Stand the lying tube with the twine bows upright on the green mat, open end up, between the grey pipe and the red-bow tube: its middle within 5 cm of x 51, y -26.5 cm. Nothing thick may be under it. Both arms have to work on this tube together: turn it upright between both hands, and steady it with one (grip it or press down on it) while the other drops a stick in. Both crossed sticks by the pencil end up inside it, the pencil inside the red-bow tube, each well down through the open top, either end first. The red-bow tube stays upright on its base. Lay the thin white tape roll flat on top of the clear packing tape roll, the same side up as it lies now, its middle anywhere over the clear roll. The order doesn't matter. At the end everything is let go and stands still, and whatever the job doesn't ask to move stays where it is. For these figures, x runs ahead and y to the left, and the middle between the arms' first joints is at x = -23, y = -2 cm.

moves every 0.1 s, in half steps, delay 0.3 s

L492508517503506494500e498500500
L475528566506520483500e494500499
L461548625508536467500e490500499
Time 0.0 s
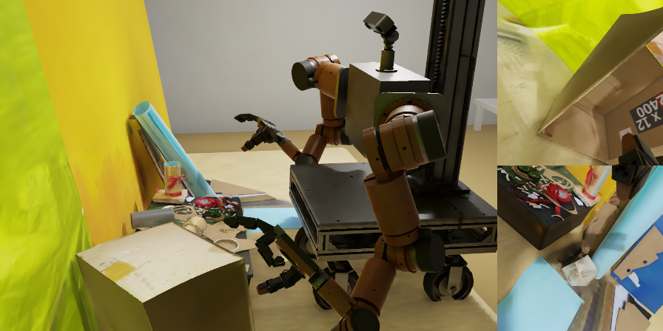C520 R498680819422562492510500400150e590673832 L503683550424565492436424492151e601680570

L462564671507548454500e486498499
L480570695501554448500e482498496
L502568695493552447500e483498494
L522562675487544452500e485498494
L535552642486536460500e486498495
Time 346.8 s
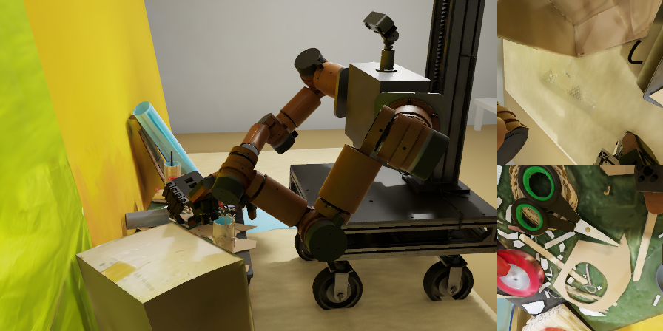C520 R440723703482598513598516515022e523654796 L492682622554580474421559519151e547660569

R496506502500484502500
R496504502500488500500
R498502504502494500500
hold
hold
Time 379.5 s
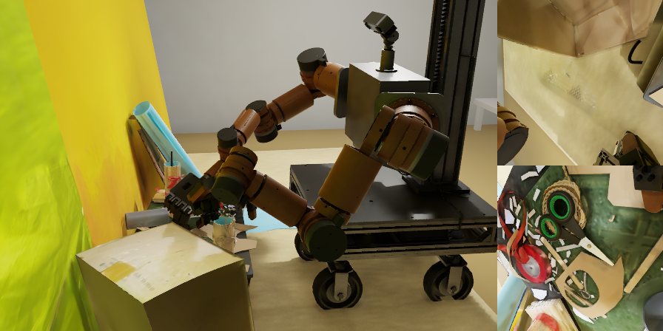C520 R448725698499595530595491529031e512638789 L492682622554580474421559519151e547660569

R502470502488506499507
R499478508478512496505
R499492512470516495500
R501500514471516493500
R501500514473514493500
R501500510482510496500
R501502508486508497506
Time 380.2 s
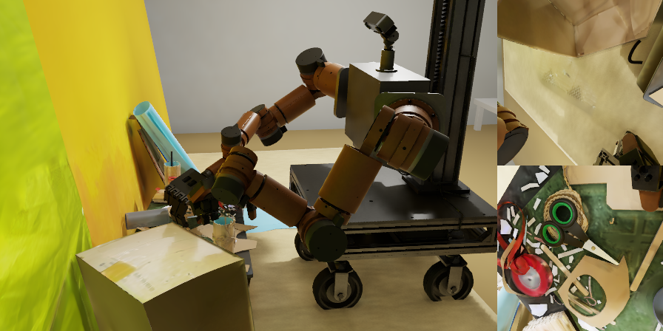C520 R448721699504599512597493521042e514645799 L492682622554580474421559519151e547660569

R499500508482508496506
R501502510484510496500
R501502508488508499500
R501502506490504499500
R501504506494502499500e503504506
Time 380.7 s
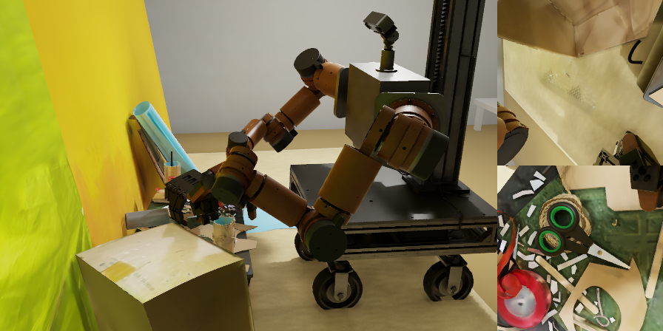C520 R447720702508599493599493513048e522655805 L492682622554580474421559519151e547660569

R499504506496502500500e500500504
R497502506496502500500
R499502506496504498500
R499502506496502500500
R500502504496502500500
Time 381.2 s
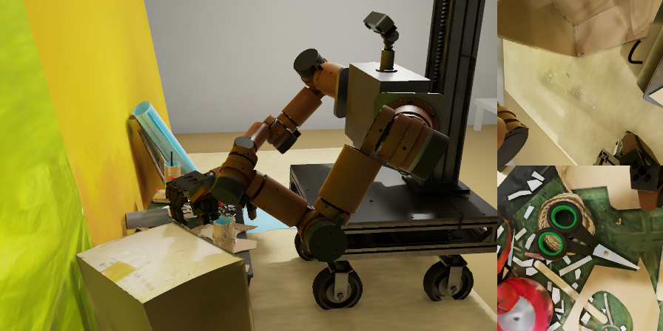C520 R447721703509598485599493510048e525658807 L492682622554580474421559519151e547660569

R501504506496502500500
R502502504
R500504504498502500500
R500502504496504500500
R500502504496502500500
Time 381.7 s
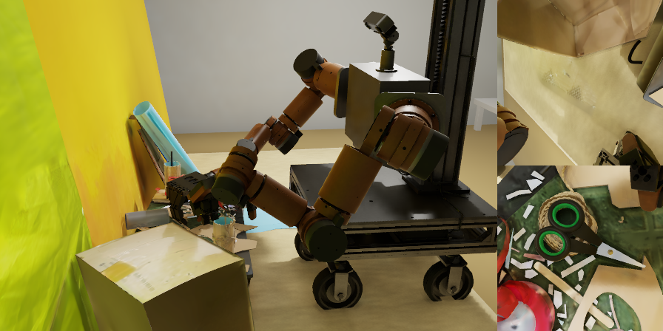C520 R447721705509598481599492508048e526660808 L492682622554580474421559519151e547660569

R500502504496502498500
R499502506496502498500
hold
hold
hold
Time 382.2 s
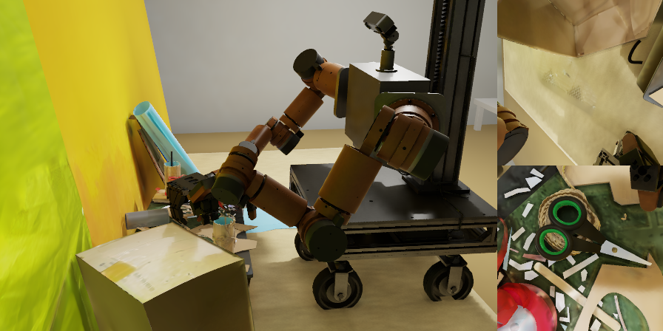C520 R447722706510597477599491506048e527661808 L492682622554580474421559519151e547660569

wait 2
R500502500
R500504500
R500506500
R500504500
R500504500
